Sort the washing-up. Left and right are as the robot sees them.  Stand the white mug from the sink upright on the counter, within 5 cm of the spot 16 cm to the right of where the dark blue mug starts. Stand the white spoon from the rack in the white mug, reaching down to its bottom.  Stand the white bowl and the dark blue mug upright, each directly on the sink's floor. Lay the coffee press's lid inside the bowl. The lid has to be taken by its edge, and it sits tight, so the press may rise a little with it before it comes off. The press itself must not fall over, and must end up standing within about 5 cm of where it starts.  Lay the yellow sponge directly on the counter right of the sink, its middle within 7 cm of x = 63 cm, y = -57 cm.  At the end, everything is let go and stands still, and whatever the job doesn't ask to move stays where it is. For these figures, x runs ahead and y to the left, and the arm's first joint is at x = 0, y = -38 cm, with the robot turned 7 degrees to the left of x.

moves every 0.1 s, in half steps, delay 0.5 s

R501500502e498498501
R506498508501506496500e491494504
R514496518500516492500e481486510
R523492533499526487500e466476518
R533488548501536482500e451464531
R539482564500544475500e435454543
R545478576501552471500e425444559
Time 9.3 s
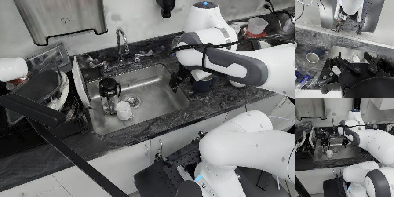C549 R535653398496600503416498445088e596576292

R548478585500558467500e416440576
R553478592501564465500e412438591
R555480599499568465500e411440605
R558484604501570463500e412444618
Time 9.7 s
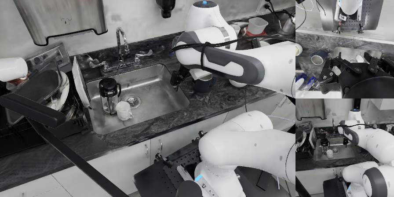C549 R539653401501600504409503458088e592573294

R559488608501572463500e415450631
R560494611504574462500e422458641
R562498613505576464500e432468650
R563506617509576465500e445478657
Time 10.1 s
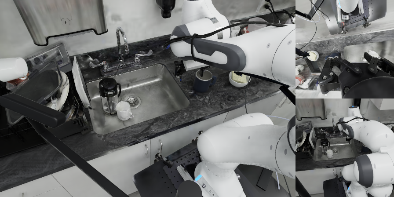C549 R547651413517598503402517488088e582567302

R567512618511574466500e457488660
R567520616512574468500e470498664
R568528615514572469500e483508663
R569534611514570471500e494518660
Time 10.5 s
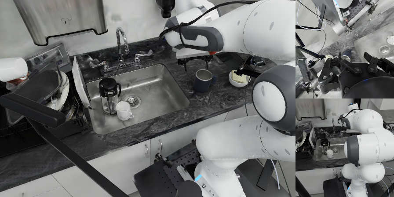C549 R555650425532595498407532521088e572561315

R570540607515568473500e506528654
R571544603517566475500e514534646
R574546596518562478500e525540636
R573548587518560480500e534544624
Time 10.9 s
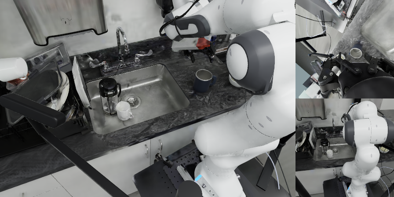C549 R566654441545589490428543555088e566559336

R566546579517556484500e539546611
R560544571517550484500e540548599
R554540563514544485500e538546586
R546534553514540487500e537542572
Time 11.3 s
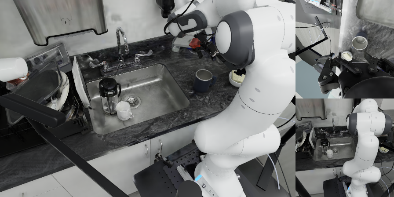C549 R576661455551584481457544579088e566562356

R538526543511534488500e533538558
R530518535508526492500e526530544
R522506526506518493500e519522532
R512498518503512495500e511514519
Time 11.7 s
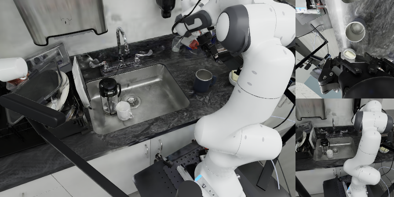C549 R588671466551582473487538591088e572568372

R507492512503506495500
R504488509501504494500
R504488509501504494500
R504488507
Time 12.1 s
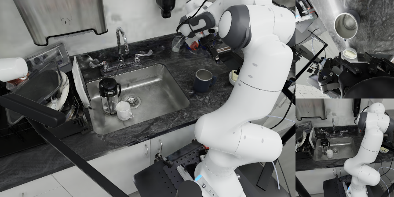C549 R593676470549582470501534594088e576573379

R504490507
R504494507
R502498507
R501502504
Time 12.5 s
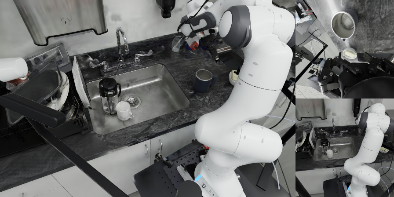C549 R593677471549582469503534594088e576574380

hold
hold
hold
hold
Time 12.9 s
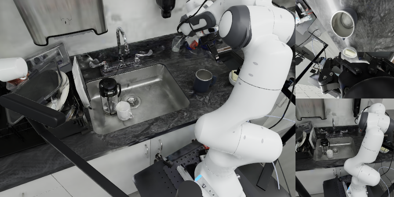C549 R594675472551581469505533594088e576574381

hold
hold
hold
hold
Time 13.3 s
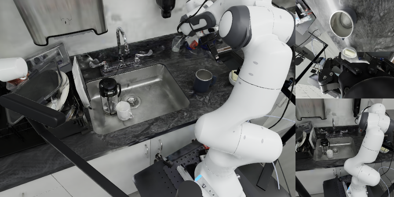C549 R594676472550581469505533594088e577575382

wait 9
R521506505502502499460
R542514513505504497460
R579532529510512494460
R606550544517520492460
R620566554518524492465
R619574560518524494473
R603572556514520495489
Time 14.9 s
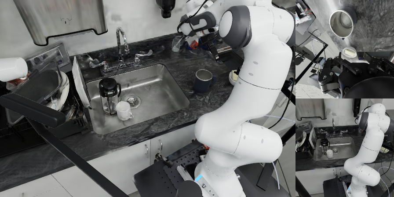C549 R595676472551580469506533594078e577575382

R586566551511514497500
R561554543508510500500
R543544534506506500500
R525530525506504501500
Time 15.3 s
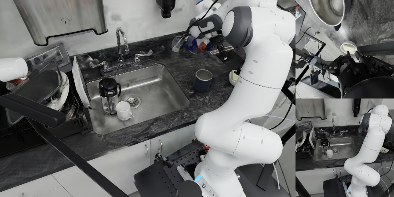C549 R613680476552580470518524595019e582578385

R511520519
R504514517
R502512515
R502512515
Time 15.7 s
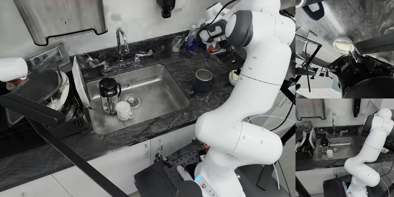C549 R625688481551580469525521595018e586583390

R503512511
R502512509
R501508504
R499504504
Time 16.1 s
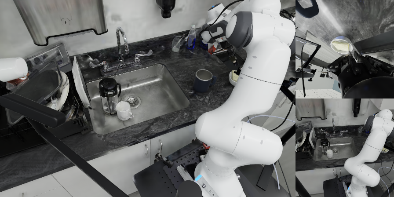C549 R626689481551580470525520595018e587585391

hold
R498496500
R499496498
R499496496
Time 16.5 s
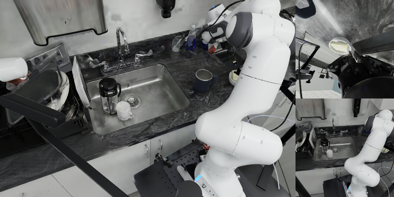C549 R627691483550581471525519595018e588586391

R501496496
R501496496
R499496496
R499498496
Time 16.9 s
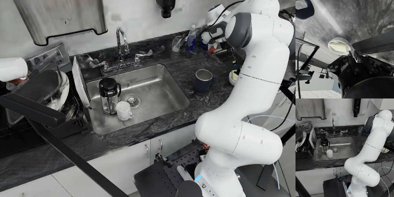C549 R626691484551581471525519595018e587586392

R499498496
R499498496
R499498496
R499498496
R499498496
R499498496
R499498496
R499498496
R501502494
R506506493
R508512492
R510516492
R510522492
R510524492
R512526495
R513528497
R513530499
R515532500
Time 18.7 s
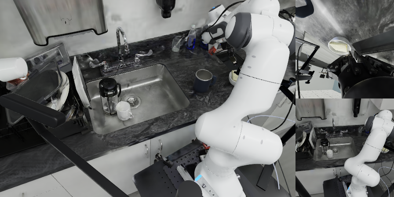C549 R627691483551581470526519595018e588586392

R512530501
R512530503
R514532503
R514532503
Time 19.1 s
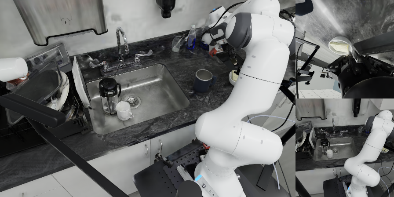C549 R629693481551580469526520594018e588586392

R515534504
R515534504
R514532503
R514532503
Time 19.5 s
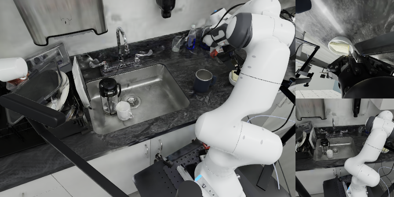C549 R630695480550581469526520594018e588586392

R514534503
R514532503
R511530505
R509526504
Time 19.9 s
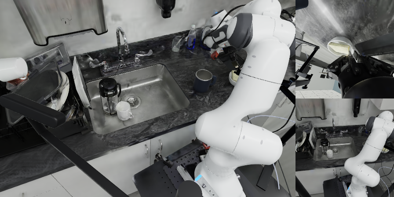C549 R631697479550581469526520594018e589587392

R507524506502498499482
R507524506502498499482
R505524505502498499483
R505522505
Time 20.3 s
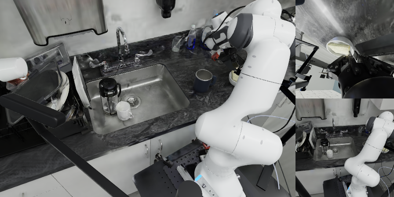C549 R632698479550581469526520594018e590587392

R502522507
R502522507
R503522505
R502522507
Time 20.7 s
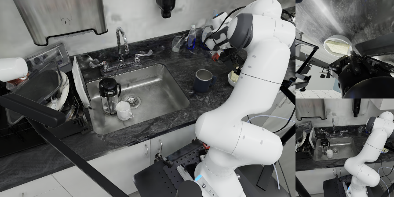C549 R633699479551580469526520594004e590587392

R503522505
R503522505
R501522504
R503522505
R501522504
R501522504
R501522504
R501522504
R501520504
R501522504
R498520501501500502514
R496520499501500502505
R493520496501500502514
R491516494
R493508496502498500508
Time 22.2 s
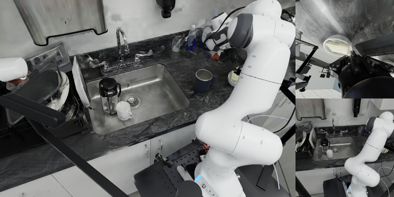C549 R633699479551580469526519595004e590587392

R494502499
hold
hold
hold
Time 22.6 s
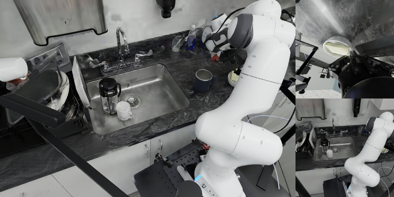C549 R632701478551580469526519595013e590588392

R496498499
R496498499500500500483
R499496498500500500483
R499496498500500500484
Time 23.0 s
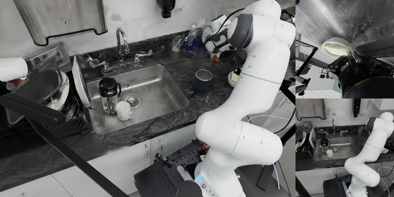C549 R632702478551581470526519595018e590588392

R500496498500500500494
R500496498500500500494
R500496498500500500494
R500496498
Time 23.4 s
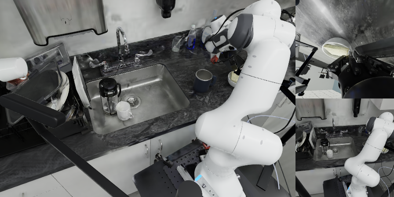C549 R632702478551581470526519595012e590588392

R500496498
R500496498
R500496498
R500496498
R500496500
R502496500
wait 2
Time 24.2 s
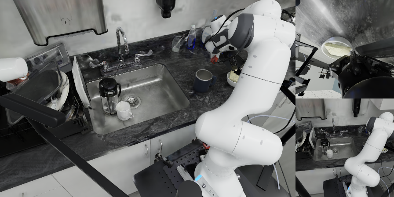C549 R632702478551581470525519595007e590587392

hold
hold
hold
R488484505
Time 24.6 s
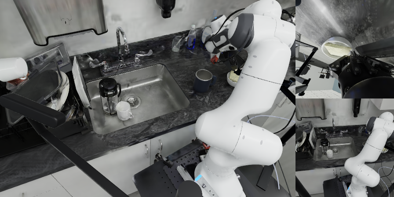C549 R632702478551581470526519595007e590587392

R479466511
R455432521502498500494
R437404527502496499494
R415384524500490494494
R402376518494486490494
R385382503489482487494
R377390489488478484494
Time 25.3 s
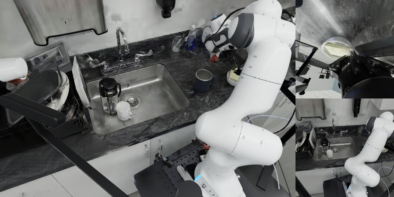C549 R630698479551581472525517595007e589585391

R370404475486474482494
R367414464484470481494
R366430451483468479494
R365442447484468481494
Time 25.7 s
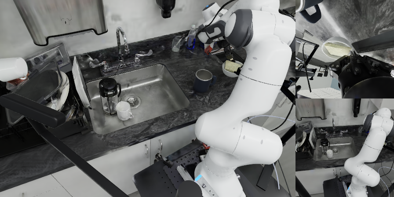C549 R617681483557578476520515597007e582580387

R366462443484470483494
R367474441486470484494
R370496444488472489494
R369514446490472491494
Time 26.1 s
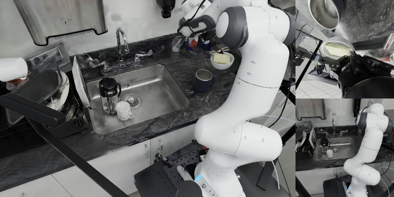C549 R597669480565573480510518598007e574575382

R373538447493474496494
R375554449492476498494
R378576454495478503494
R378598462496478509494
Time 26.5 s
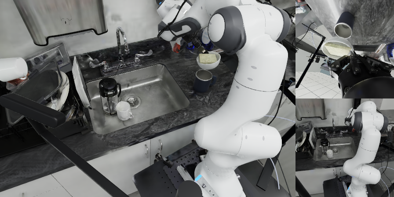C549 R574664471573567486496525597007e566571377

R381626471498478516494
R386646479499478520494
R396662488500478523494
R403670493502478525494
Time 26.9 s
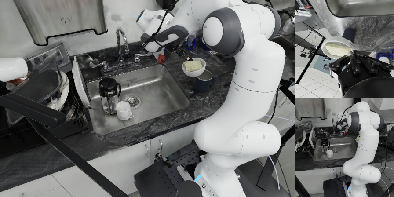C549 R551670461576565495481529594007e560571375

R413676500502482525494
R420678504504484526494
R433666510502486523494
R445656515503488521494
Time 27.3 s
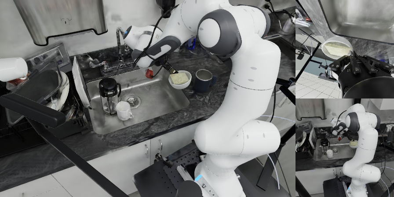C549 R534689455569572505467526591007e557573378

R461632517502492515494
R468612519503496511494
R476584521502498507494
R477566525
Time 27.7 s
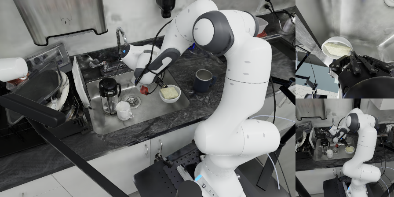C549 R522714453558581514454518587007e556580387

R481552526
R481546526
R483538525
R484530523
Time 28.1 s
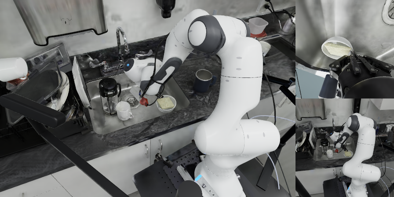C549 R519729453551584516450514585007e555587394

R486524523
R486520521
R486518521
R487518517
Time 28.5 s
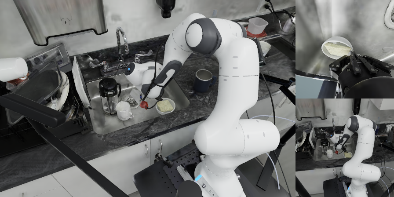C549 R519735453550585516449514585007e555591397

R491516512
R496510507
hold
hold
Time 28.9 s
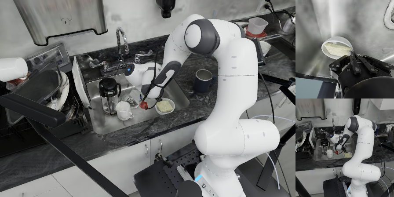C549 R518737454550585517449513585007e554593398

R505502497
R505502497
R505502497
R505502497
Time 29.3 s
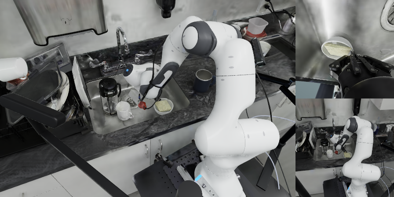C549 R516738456550585517449513585007e553595400

R503502497
R503502497
R502500499500500500514
R502498500500500500512
R502498500500500500512
hold
R494478500
R491458502
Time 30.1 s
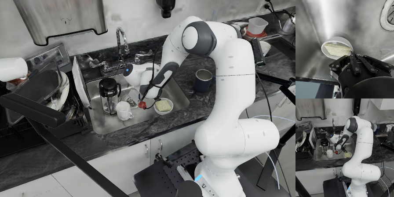C549 R516738456550585517449513585007e553595400

R489440501
R487420501
R497422487495502511523
R506430475493504521523
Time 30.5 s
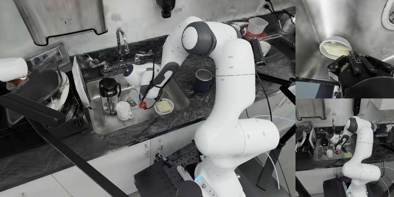C549 R517739456550585517449513585019e553595400

R522442454486504538540
R535452437483506551540
R544460427480506555540
R546464425482506555531
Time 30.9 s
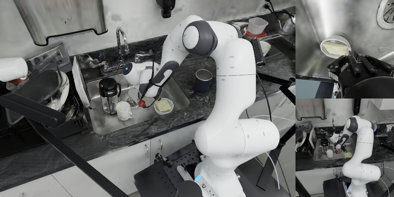C549 R515734458549585518450511586020e555593399

R537470429484504547518
R527474435488504540505
R518476447490502530500
R511476455494500523500
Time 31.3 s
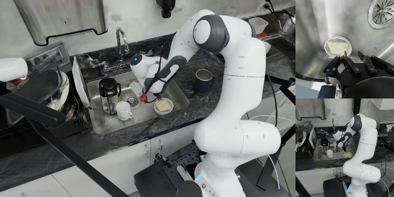C549 R516731454529595510453505588064e564587395

R506474469497498514500
R502474478499498506500
R500474484
R497474487
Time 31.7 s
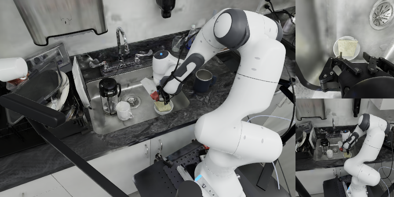C549 R521731447508600502455502589082e576583391

R499474487
R503476488
R506476491
R510480494
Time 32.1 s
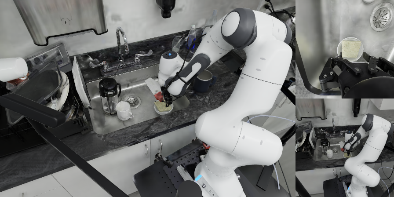C549 R522731444500600499457501590082e581583390

R509484498
R506492500
hold
R498504501
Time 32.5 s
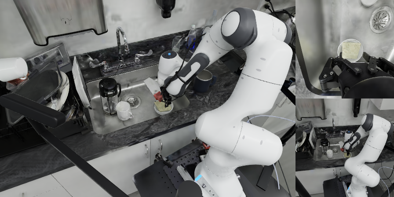C549 R521730443499600498456501590082e581582390

R495506503
R495506503
R495506503
R495506503
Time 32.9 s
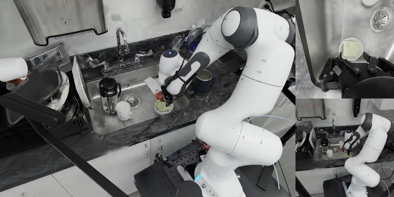C549 R523727443501600500455500589082e579579387

R495506503
R495506503
R495506503
R495506503
R495506503
R495506503
R497504503
R499502506
R499500506
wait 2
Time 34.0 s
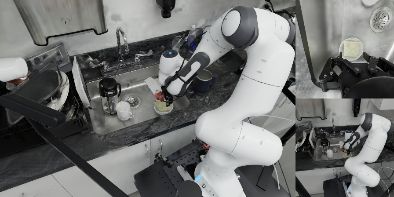C549 R522727442501600500455500589082e579579387

hold
hold
hold
R502516499
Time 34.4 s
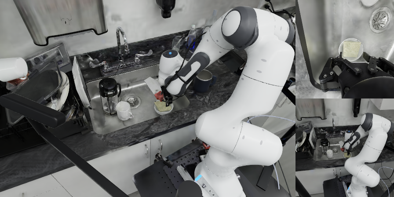C549 R522728443500600500455500589082e580580387

R502534500500504500500
R502546500
R499552504
R495548503
R493540504502506499500
R492532506504506499500
R492526506504504499500
